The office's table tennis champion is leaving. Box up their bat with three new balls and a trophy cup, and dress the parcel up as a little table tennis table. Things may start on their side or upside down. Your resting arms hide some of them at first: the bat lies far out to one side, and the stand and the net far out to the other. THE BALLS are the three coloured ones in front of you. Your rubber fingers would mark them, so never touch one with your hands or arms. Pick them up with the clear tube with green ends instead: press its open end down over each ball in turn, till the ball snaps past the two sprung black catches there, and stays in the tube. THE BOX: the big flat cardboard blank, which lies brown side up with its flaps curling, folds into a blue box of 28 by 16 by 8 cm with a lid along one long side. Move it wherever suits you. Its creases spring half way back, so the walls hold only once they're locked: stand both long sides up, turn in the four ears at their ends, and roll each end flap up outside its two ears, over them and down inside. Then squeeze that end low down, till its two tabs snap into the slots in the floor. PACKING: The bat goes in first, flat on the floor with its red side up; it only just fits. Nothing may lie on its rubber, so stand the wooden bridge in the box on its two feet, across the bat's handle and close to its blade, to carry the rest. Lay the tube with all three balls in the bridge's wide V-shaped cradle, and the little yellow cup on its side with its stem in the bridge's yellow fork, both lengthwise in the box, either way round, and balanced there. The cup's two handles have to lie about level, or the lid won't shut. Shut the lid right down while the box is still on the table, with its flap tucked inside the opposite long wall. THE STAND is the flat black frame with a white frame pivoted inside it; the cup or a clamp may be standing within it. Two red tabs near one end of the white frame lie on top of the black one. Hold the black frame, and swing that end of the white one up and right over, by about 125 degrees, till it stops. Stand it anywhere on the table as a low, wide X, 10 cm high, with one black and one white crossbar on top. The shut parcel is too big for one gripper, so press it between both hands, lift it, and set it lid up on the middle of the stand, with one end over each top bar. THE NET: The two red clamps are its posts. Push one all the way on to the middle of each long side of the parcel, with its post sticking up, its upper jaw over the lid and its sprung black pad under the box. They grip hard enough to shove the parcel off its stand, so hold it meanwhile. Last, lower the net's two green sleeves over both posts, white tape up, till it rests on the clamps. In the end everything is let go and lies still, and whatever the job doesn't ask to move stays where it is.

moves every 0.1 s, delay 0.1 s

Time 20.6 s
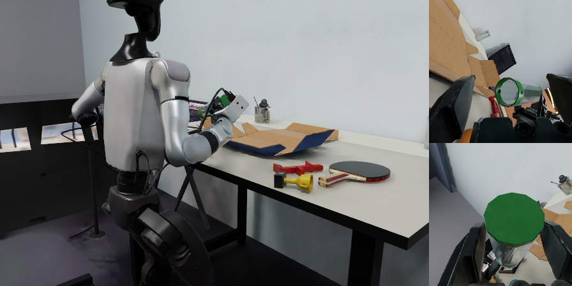C513 R505538542498470595576562521048e486554456 L478545572599488498489412454070e398543547

R495496499488492482490 L486500531522506504500e508494520
R495497499489493483490 L485500531522506505500
R496497499489493483490 L485501530522506505500
R496497500489493483490 L486500529522505504500
R496497499489493483490 L487499528522505504500
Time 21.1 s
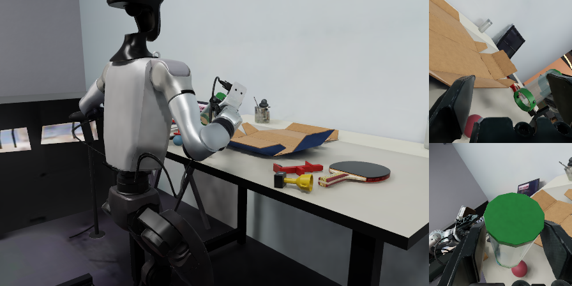C513 R503538542481489598587545522048e496548454 L474545581599495485486427433070e400539555

R496497499489493484490 L488499527522506504500
R496498499489493484490 L488499527522506504500
R496499499489493483490 L487499527522506504500
R496500499489493483490 L487499526522506504500
R495500499489493483490 L487499526523506504500
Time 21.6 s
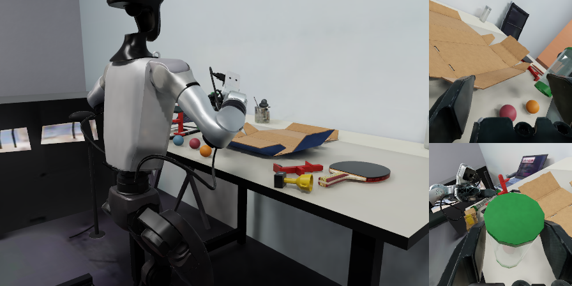C513 R499539541467515593593523529048e507539455 L470546591595508471478453415070e406534563

R494502499488494484490 L487499525523506504500
R493504499488494484490 L487499525522506504500
R497503499492497490490 L490498519515503503500
R497505499493497491490 L489498517514501503500
R497505499494497491490 L489496516514501503500
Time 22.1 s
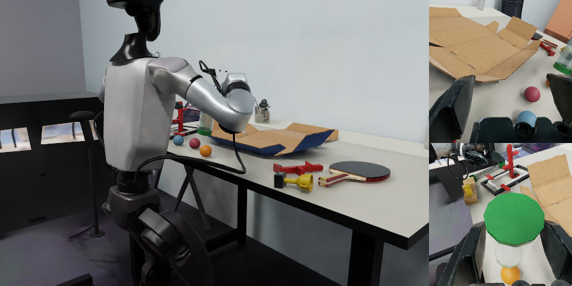C513 R495541540462534586593510537048e514533458 L467548597592520465471473408070e412531569

R496504500494497489490 L491493518515502502500
R499503500496499493490 L492494514510501501500
R500503500497500495490 L492496512509499502500
R501503501498501496490 L493494511510499501500
R502501501499501497490 L495491510509498500500
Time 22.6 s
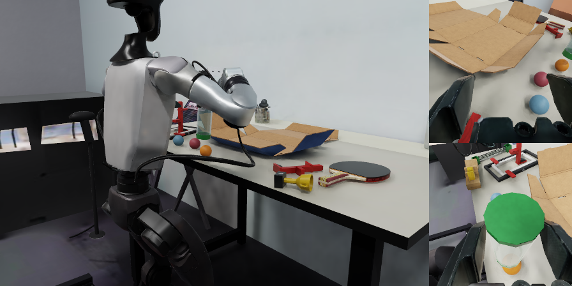C513 R493544540461544581591503541048e516531461 L465548600589529465468485406070e414529571

R501501501499501497490 L494490511510498500500
R501501502499501497490 L494490512511498500500
R501500502500501497490 L495491511510498500500
R503499502 L496492510507498500500
R505497503 L497492508504498499500
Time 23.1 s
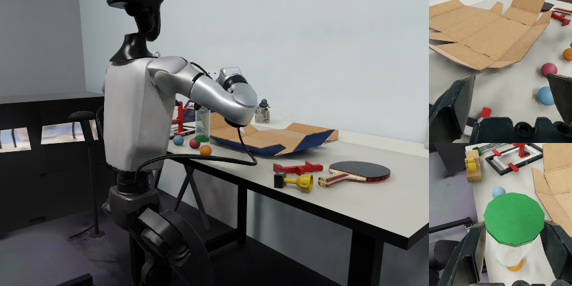C513 R491545539461547580590502543048e516530462 L465548602588534467468494406070e414527571

R506496503 L497492507502497499500
R506496503 L496491506502497498500
R507496503501503499490 L497490507502497498500
R506496503 L499492505501498498500
R504497502 L499495504
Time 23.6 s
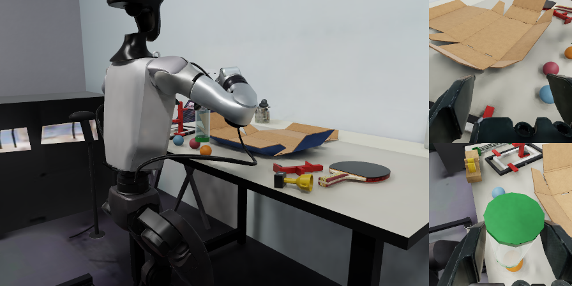C513 R492545540463546581591501541048e516530462 L464546603589534469469495405070e414527571

R501498500 L499497502
L499498501
hold
hold
hold
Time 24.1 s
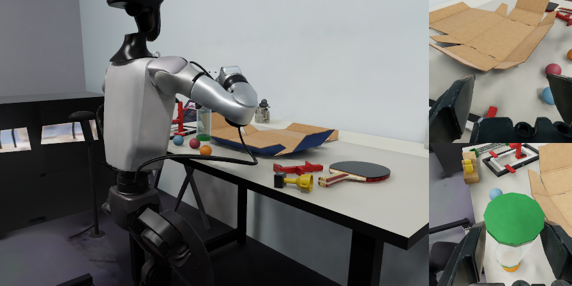C513 R492544540463546581591501541048e516531461 L464546604589533470470496405070e414526571

hold
R503507499501501499490
R505513497501502498490
R505516498502502497490
R501515499501500497490
R499514500
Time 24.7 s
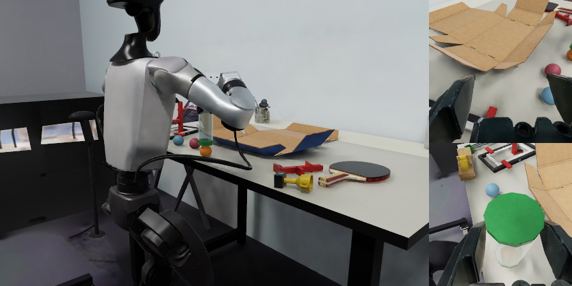C513 R494550539466546582592500538048e514533459 L464546604589533470470496405070e414526571

R498515501
R499515501
R499514500
R499512500
R498508500
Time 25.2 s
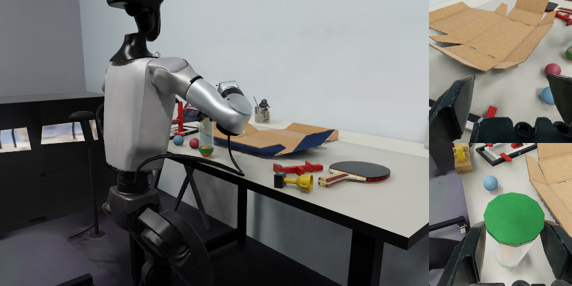C513 R494554539466546582592499538048e512535458 L464546604589534470470496405070e414526571

R498508500
R498509499
R498510499
R498510499
R498507500
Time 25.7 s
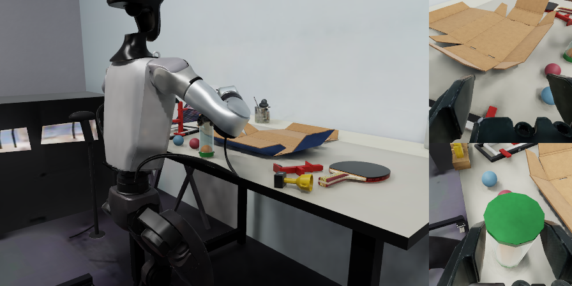C513 R494558539467546582592499538048e511536457 L464546604589534470470496405070e414526571

R497504500
R497502499
R497502499
R497502499
R497502499
R497502499
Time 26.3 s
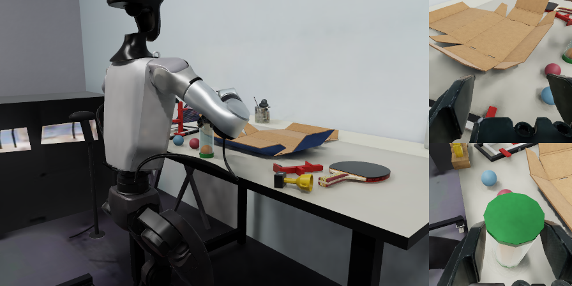C513 R494558540467546582592498538048e511537457 L464546604589534470470496405070e414526571

R498502499
R498502499
R499502499
R499502499
R499502499
R499502499
R499502499
R499502499
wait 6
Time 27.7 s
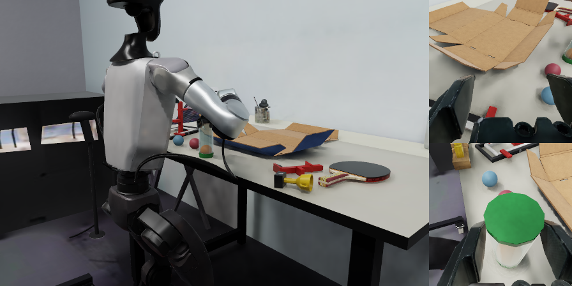C513 R493558539466546582592498539048e512536458 L464546604589534470470496405070e414526571

hold
R500484499
R500468499
R500455503
R499446510505501500490
R491458520505502501490
R485468529504503501490
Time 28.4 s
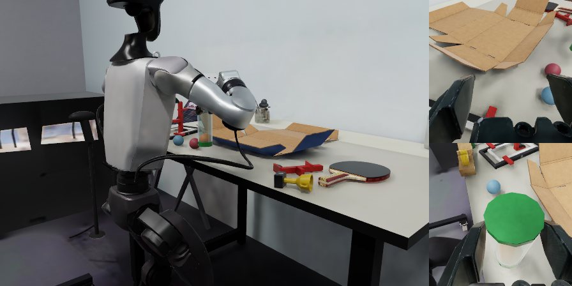C513 R492546541466548581592499539048e516532465 L464546604589534470470496405070e414526571

R483476533503503502490
R487483535501504501490
R490486535501505501490
R492487535502505501490
R496488527502505501490
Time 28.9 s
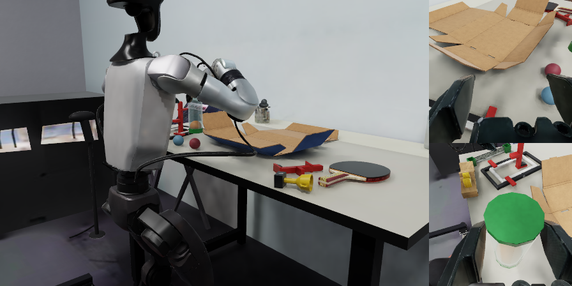C513 R484540555467548581592499538048e519531483 L464546604589534470470496405070e414526571

R500494522503504501490
R503497519504504501490
R504498518505504501490
R505496517505504500490
R504494515505503500490
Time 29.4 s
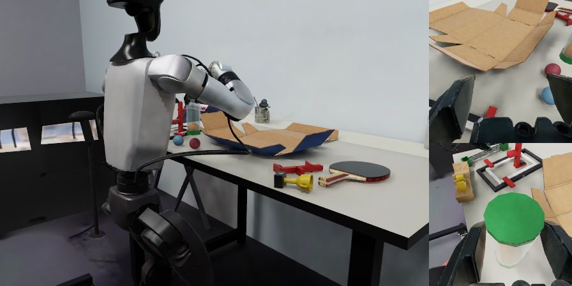C513 R483544560469550581593500536048e517532489 L464546604589534470470496405070e414526571

R504492514505503500490
R504492514506503501490
R503492514506503501490
R504492514506503500490
R504489511505503500490
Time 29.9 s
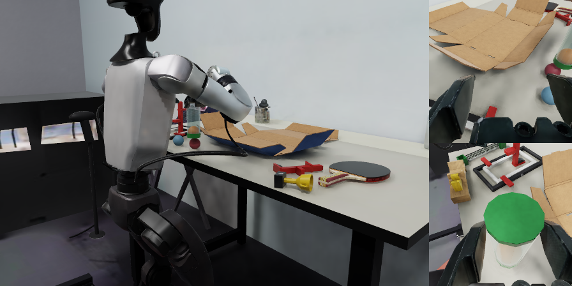C513 R482547563470550581594500535048e516533490 L464546604589534470470496405070e414526571

R504487509505503500490
R504486508506502501490
R503485507506502501490
R504485507506502500490
R504485507505502500490
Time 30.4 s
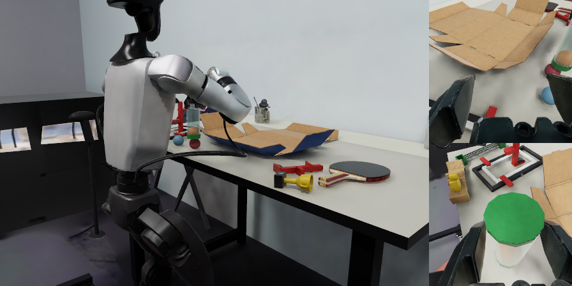C513 R483547563470550581594500535048e515533491 L464546604589534470470496405070e414526571

R503487506505502500490
R502492504503501501490
R501496502
R500498501
hold
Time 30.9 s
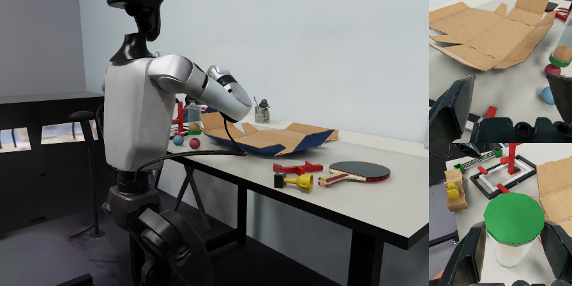C513 R483544565471546584594499533048e515533491 L464546604589534470470496405070e414526571

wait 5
R500506500
R499513500501500501490
R499517500
R499518499
R498515499
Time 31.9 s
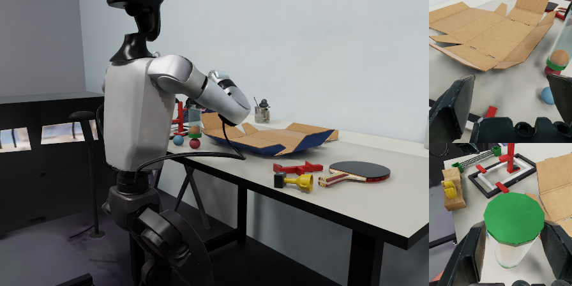C513 R484548565471545584595500533048e515535489 L464546604589534470470496405070e414526571

R499516499
R499516499
R499516499
R499514499
R499510499
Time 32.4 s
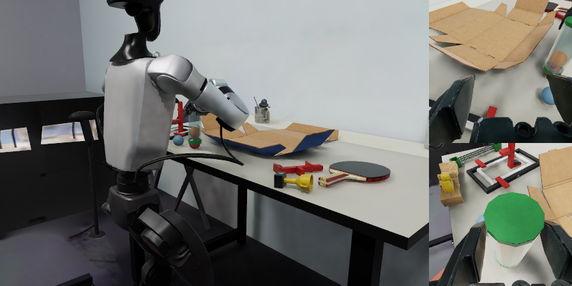C513 R484554566471544585594499533048e513538487 L464546604589534470470496405070e414526571

R499509498
R499511498
R499513498
R499514498
R498510498
